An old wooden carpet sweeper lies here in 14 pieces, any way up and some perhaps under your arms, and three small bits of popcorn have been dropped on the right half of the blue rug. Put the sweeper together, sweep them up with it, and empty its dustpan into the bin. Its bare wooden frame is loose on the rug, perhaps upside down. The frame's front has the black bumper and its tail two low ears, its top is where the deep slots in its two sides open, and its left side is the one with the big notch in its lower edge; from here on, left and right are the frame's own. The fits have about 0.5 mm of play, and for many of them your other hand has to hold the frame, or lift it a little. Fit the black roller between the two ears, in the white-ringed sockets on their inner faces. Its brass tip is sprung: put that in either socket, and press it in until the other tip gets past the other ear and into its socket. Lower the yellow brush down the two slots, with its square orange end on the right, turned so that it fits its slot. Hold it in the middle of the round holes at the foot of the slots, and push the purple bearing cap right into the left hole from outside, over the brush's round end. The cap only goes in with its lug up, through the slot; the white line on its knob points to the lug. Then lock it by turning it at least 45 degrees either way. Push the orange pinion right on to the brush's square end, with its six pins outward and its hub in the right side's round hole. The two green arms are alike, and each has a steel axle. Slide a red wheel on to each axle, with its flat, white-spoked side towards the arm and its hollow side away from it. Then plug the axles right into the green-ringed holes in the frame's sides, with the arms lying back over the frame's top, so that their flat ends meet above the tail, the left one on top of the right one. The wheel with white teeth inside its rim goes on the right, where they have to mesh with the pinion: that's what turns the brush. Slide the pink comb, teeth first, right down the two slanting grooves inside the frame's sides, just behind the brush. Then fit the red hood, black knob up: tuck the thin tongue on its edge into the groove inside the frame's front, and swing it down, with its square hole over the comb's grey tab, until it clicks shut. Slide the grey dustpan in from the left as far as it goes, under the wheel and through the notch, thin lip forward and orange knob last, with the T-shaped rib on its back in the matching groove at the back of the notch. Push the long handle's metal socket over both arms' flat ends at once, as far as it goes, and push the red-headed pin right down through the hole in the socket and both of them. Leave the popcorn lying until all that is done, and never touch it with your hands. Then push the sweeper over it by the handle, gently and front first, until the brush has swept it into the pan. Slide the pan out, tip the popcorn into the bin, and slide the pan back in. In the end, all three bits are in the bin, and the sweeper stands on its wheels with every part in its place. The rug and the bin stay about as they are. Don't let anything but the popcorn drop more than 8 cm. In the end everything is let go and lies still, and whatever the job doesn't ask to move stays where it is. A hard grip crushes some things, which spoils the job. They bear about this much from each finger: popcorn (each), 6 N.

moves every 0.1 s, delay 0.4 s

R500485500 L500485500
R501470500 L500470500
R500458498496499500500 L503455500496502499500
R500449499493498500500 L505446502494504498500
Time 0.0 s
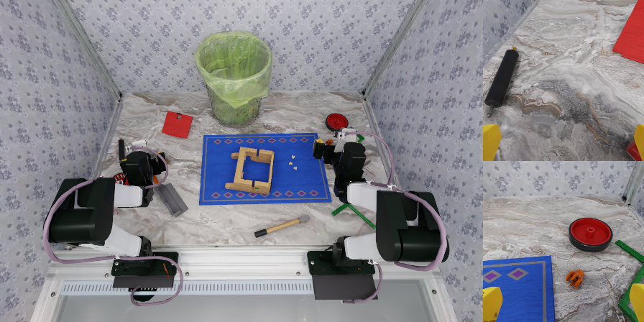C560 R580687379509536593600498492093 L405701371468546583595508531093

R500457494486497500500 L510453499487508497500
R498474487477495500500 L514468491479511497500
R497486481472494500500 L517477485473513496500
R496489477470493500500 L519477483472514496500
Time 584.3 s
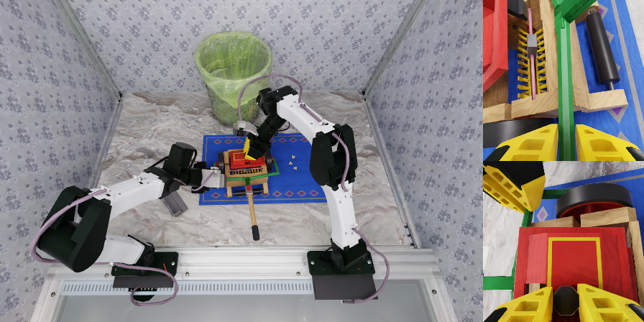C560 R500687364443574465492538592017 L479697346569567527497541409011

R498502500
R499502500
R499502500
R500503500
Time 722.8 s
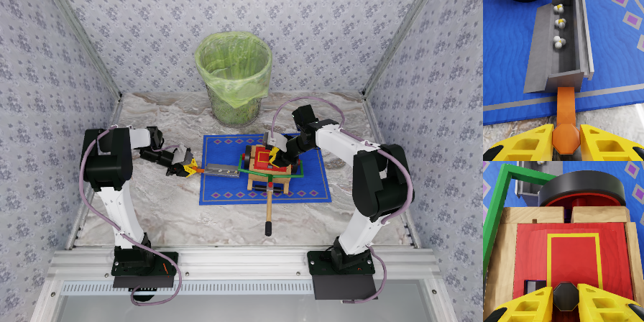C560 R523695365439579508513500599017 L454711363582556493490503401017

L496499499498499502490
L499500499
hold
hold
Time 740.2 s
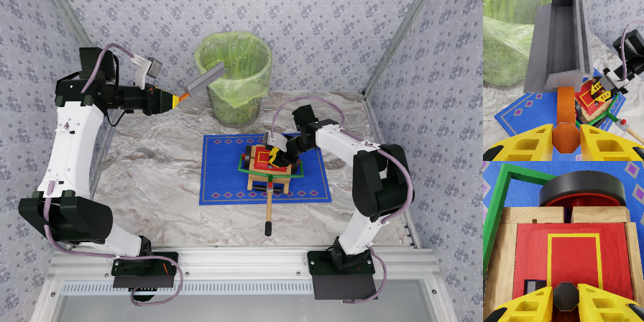C560 R523695365439579508513500599017 L452630372577548543562462431017

L497526470509520498490
L498532473507519497490
L497533477505518496490
L497536479504517496490
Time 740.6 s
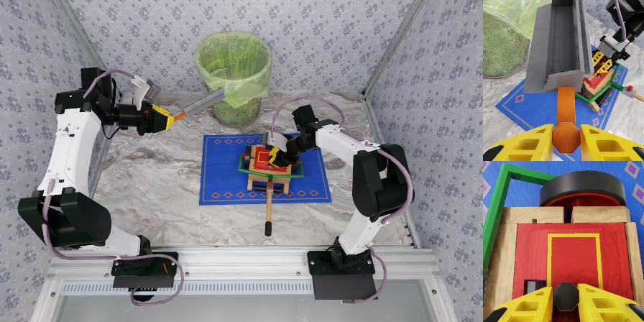C560 R523695365439579508513500599017 L448641365580550533552472419017

L498535481504517496490
L498536480504517496490
L498538482504517497490
L498539484503516497490
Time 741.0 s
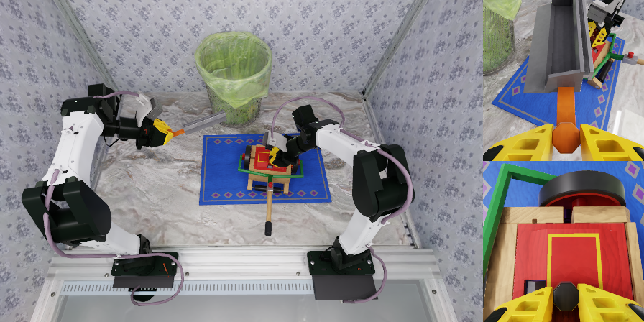C560 R523695365439579508513500599017 L446652360582552523537482409017

L498540485503515498490
L498530485501511498490
L500531488501510498490
L501533493502510499490
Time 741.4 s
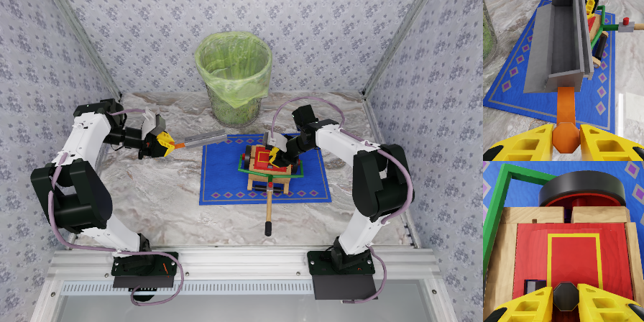C560 R523695365439579508513500599017 L444666358584553513521490403017

L502540495501511499490
L503531494499509498490
L505530496499508498490
L508531499499507498490
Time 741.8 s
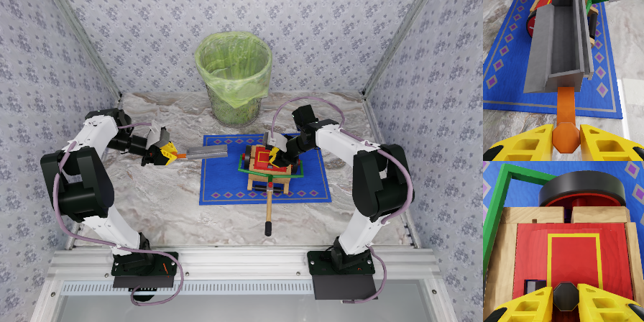C560 R523695365439579508513500599017 L444678357583555504508496400017

L508528499498505497490
L508532501497505497490
L507533502498505497490
L507528501497504497490
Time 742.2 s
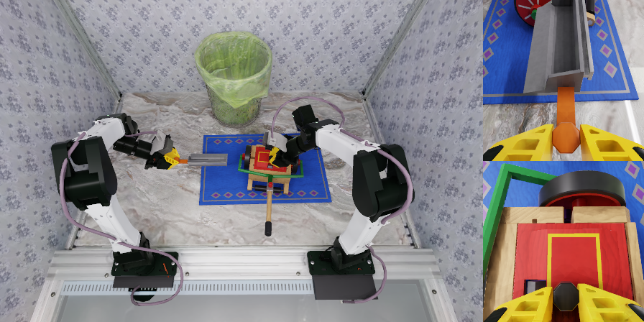C560 R523695365439579508513500599017 L443689359582557499499500400017

L509525501498504498490
L510518502499503498490
L509512501498502497490
L512507497497501497490
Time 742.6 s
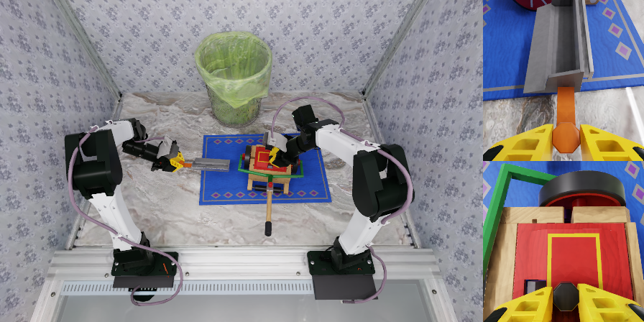C560 R523695365439579508513500599017 L444701362581558495493501400017

L514502494496500496490
L513498493495500496490
L514499490493499496490
L513500488492498496490
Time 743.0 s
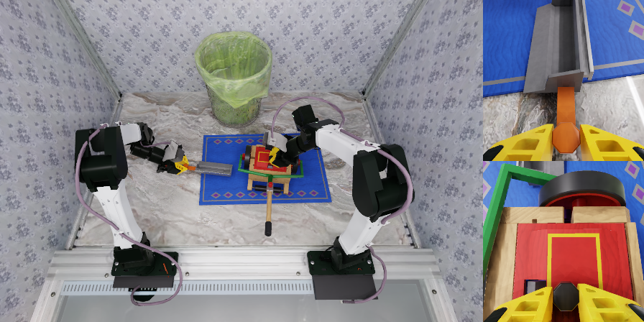C560 R523695365439579508513500599017 L446709364580559493489504401017

L514501487491498496490
L514501487492498497490
L514501487492498497490
L513501487492498497490
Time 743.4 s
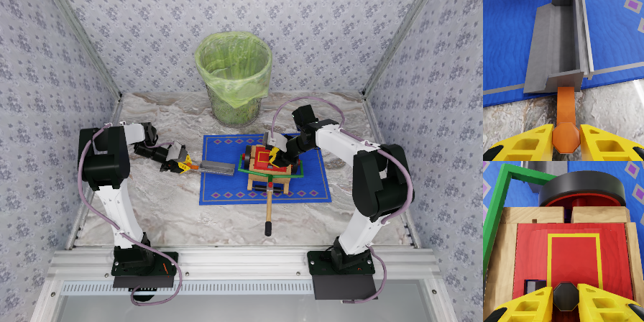C560 R523695365439579508513500599017 L448710365580559494487507401017

L511500487493499498490
L508499488493499498490
L506499487493499498490
L505498487493499499490
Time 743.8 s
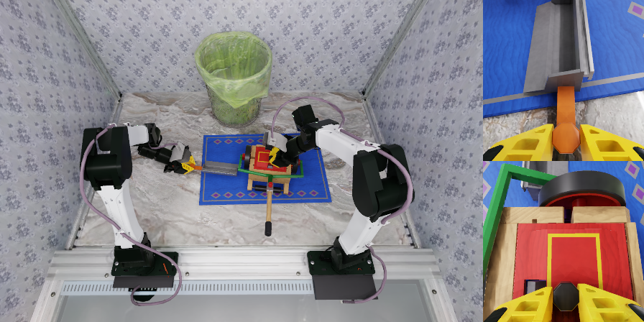C560 R523695365439579508513500599017 L452711365581558494488506401017

L504498487493499499490
L504498487494500499490
L504499487494500499490
L504498487494500499490
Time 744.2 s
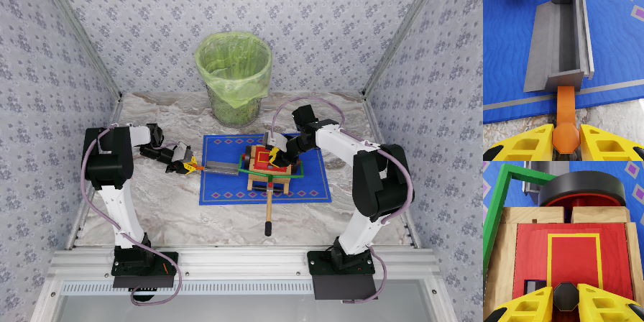C560 R523695365439579508513500599017 L453711365581558494488506401017

L503498488495500499490
L501498492496500500490
L500498495
L499497497
